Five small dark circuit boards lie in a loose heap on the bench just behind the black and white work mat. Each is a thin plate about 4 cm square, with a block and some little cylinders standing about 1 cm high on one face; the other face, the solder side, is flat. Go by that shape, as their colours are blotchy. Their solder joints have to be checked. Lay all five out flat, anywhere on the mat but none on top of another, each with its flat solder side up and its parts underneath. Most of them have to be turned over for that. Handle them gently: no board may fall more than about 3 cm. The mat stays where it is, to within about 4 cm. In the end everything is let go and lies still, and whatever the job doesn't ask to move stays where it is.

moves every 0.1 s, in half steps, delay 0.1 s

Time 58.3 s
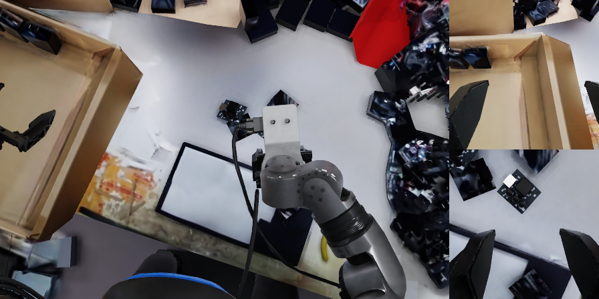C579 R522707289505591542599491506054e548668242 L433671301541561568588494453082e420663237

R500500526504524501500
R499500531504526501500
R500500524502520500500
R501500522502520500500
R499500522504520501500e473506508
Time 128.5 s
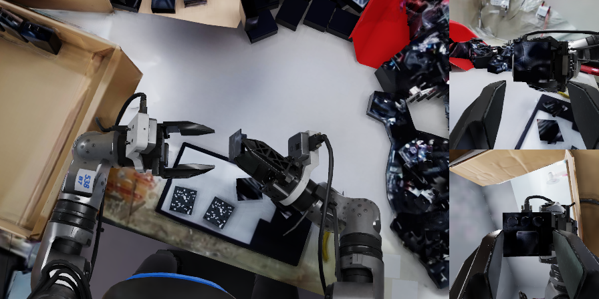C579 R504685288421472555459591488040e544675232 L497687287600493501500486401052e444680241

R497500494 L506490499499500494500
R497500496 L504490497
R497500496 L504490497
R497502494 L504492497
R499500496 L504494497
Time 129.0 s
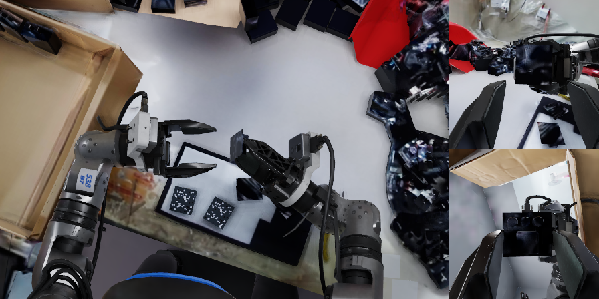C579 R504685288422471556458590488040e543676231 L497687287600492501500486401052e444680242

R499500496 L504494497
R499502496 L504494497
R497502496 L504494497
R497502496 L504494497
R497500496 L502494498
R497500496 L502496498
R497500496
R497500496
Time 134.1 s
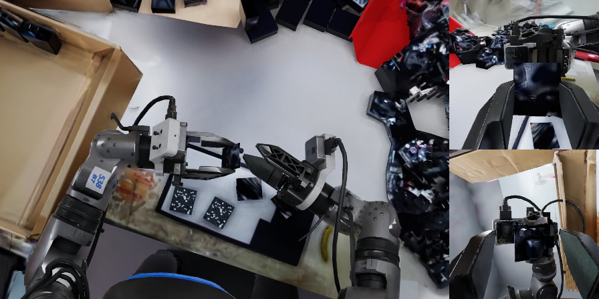C579 R509687286418480553471595490054e548674230 L505687283600507493494490401035e442678243

R515502504508500473500 L505522479508506529500
R515500504508502473500 L507524477508506527500
R515500506508502474500 L507526479508506527500
R515498508510502474500 L507526479508506527500
R513500506507502481500 L504522483507504521500
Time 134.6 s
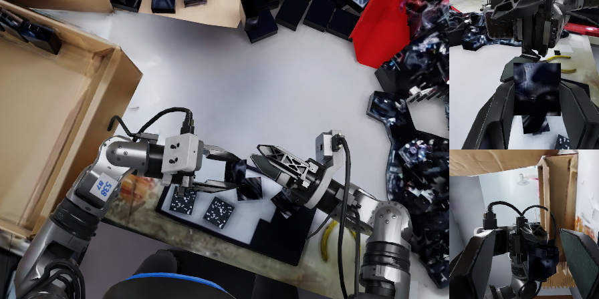C579 R511688286414493551489599495054e550673228 L507692277596526489490493401035e440677242

R513498504507500481500 L504520485507504521500
R515500506507500479500 L506522485507504521500
R515498506507502477500 L507526481508504525500
R513498506507502479500 L506522485508504523500
R513496506507502481500 L506522487510504523500
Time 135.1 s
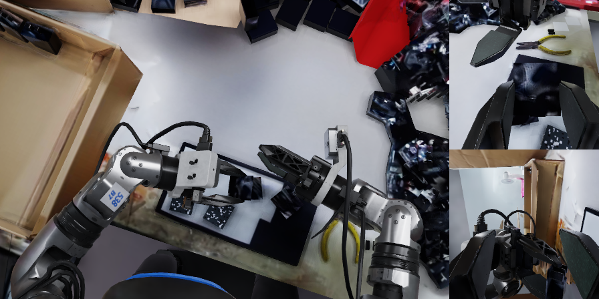C579 R512688286413504550504600499054e552672227 L509697272590541486487494401035e439677243

R515498508507502479500 L506524487510504523500
R515498508509502478500 L506524485510504523500
R515498508509502478500 L506524485508504523500
R515500506507502477500 L506524487510504523500
R517500506506502475500 L508526487510504523500
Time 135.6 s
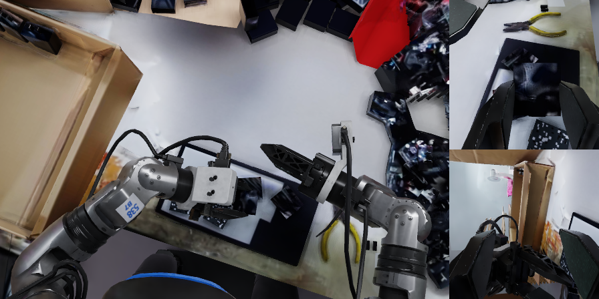C579 R513687287414512549516599505054e553672226 L510701268583554484483496401035e439677244

R517498508509502476500 L508526487510506523500
R515496508507502479500 L506524489509504521500
R515498508507502479500 L505524491509504521500
R517498508507502479500 L505522491507504521500
R515496506509502480500 L505522493509504521500
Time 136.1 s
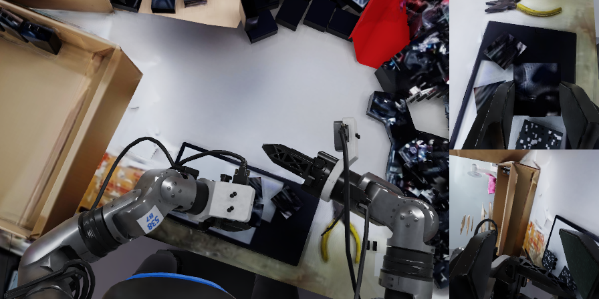C579 R515688287417524549532594509054e555671226 L512707263572567482479497402035e442677246

R515498506507502481500 L503520495509502519500
R515500508506504483500 L502516498508502515500
R515502508504504485500 L502514500508502515500
R513500508504504489500 L502514502508502515500
R515500506504502489500 L503514504508502515500
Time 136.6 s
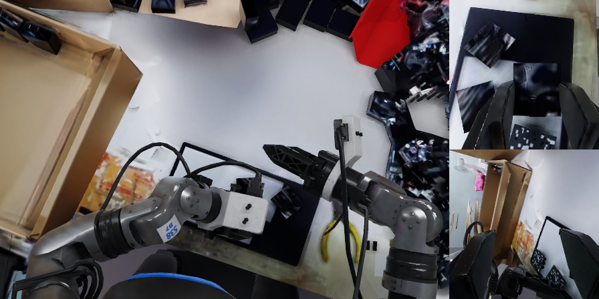C579 R516688287419532550543589513054e556670226 L513711260561577482475497403035e446677249

R515500506504504489500 L503514504506500513500
R515500506504504489500 L501514506506500513500
R513498506505504491500 L501512506508500511500
R511498508503504491500 L499510508508500511500
R513500508503504493500 L499506508507498507500
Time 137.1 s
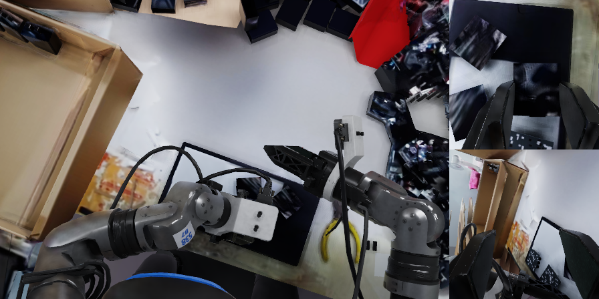C579 R517688287421535550547587515054e556669225 L514714258554582482473497404035e450676251

R511500506 L500506510505498505500
R511498506 L501506510505498503500
R511498506 L503506510505500503500
R509498505 L502506512507500503500
R509498505 L502506512507500503500
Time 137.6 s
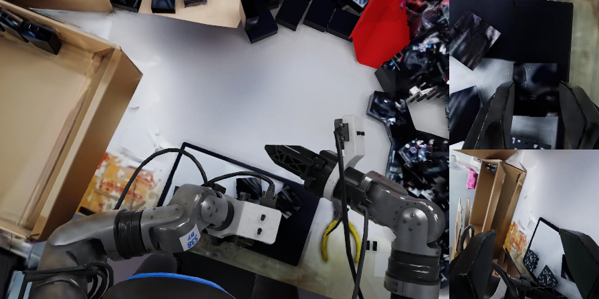C579 R517688287421536550548586515054e556669225 L514716258550584482473496404035e451676251

R509498507 L503506510507498503500
R511500506 L503506510507500503500
R511500506 L502504512507498503500
R511498506 L502506512507498503500
R511500506 L504504512
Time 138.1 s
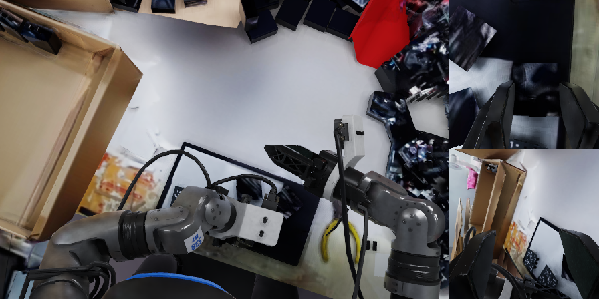C579 R517688287421535550549586515054e556669225 L514717257548586482472496404035e452676251

R511500506 L502506512
R511500506 L500504512
R511500506 L500504512
R511500506 L500504512
R511500506 L498502512
